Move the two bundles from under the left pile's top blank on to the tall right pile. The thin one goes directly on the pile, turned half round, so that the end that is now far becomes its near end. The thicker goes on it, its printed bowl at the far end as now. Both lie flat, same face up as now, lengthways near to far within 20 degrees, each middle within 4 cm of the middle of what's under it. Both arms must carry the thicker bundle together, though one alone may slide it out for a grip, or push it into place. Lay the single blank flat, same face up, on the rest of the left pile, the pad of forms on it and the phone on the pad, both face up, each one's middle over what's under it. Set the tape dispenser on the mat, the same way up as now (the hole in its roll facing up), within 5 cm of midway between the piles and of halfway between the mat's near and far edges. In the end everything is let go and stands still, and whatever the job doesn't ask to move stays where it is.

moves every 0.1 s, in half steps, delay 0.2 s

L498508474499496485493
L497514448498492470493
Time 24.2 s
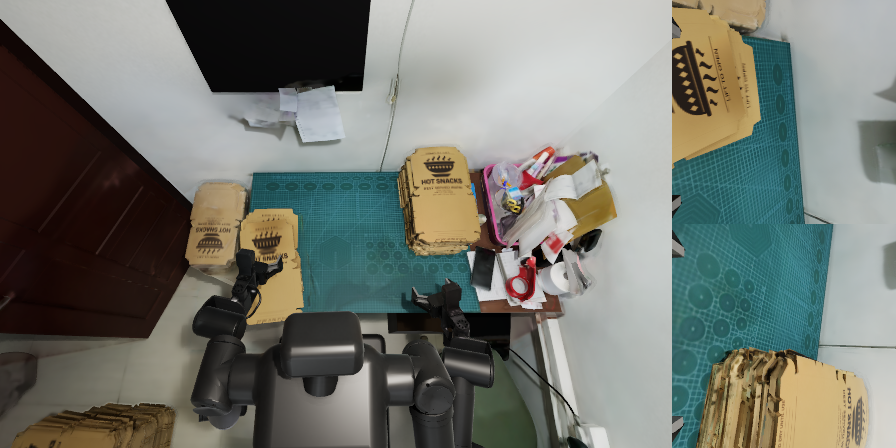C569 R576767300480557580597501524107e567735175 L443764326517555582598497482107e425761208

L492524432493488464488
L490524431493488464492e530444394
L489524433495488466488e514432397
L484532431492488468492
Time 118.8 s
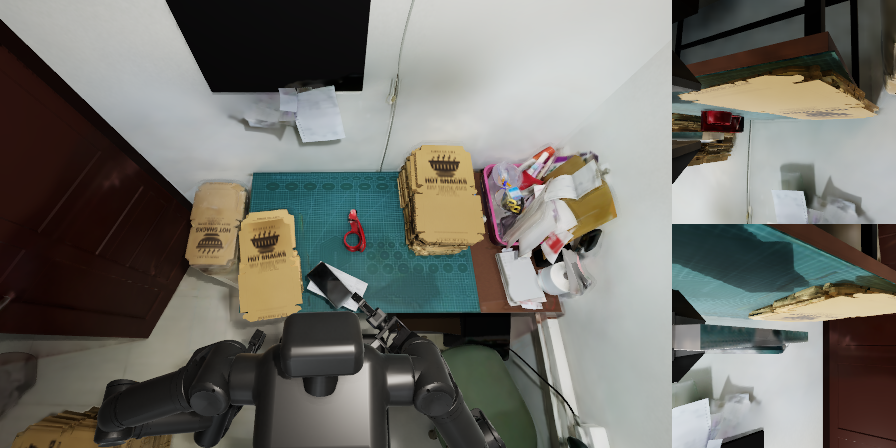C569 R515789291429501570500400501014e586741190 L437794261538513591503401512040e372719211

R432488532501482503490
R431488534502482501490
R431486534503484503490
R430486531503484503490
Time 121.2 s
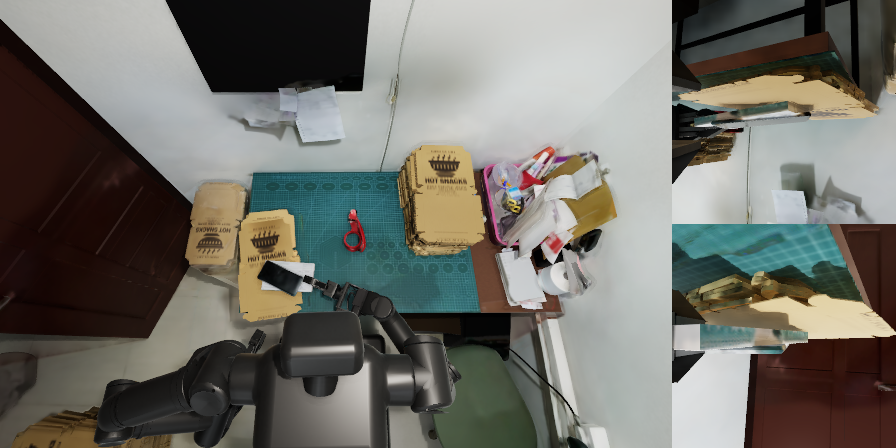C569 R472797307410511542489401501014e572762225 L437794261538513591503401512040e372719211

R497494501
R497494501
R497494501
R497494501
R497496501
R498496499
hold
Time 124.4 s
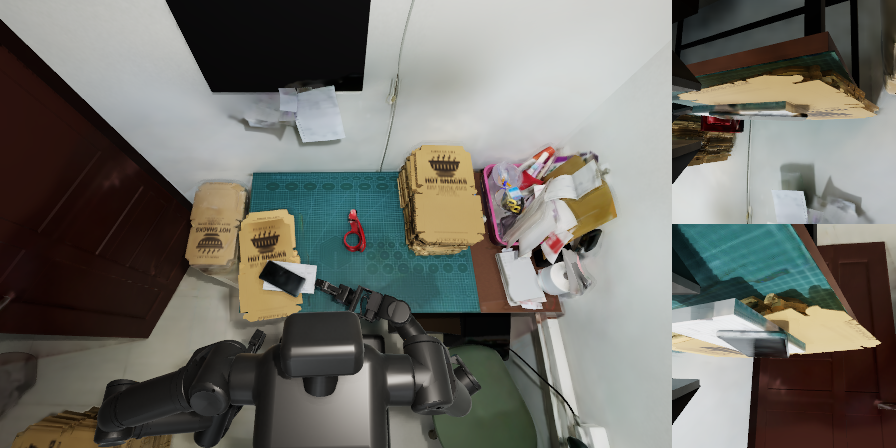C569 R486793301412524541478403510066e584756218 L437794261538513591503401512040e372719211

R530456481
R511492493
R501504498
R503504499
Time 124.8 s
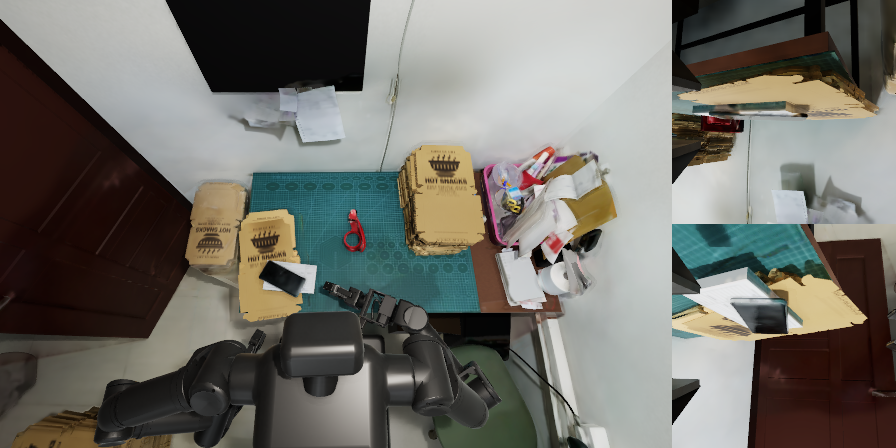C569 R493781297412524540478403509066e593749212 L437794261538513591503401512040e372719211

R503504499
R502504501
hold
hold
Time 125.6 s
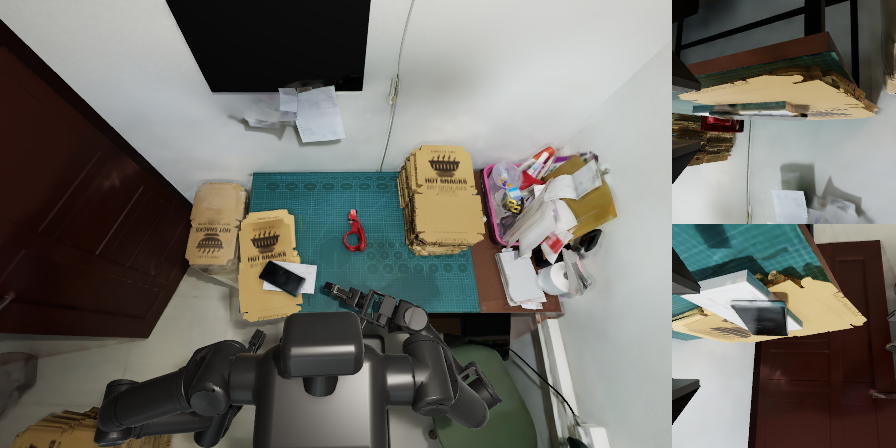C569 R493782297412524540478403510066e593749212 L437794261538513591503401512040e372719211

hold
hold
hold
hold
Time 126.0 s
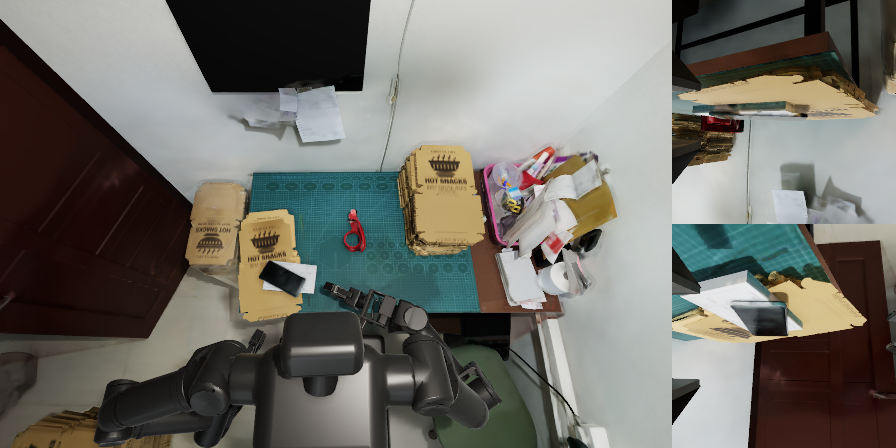C569 R493782297412524540478403510066e593749212 L437794261538513591503401512040e372719211

done
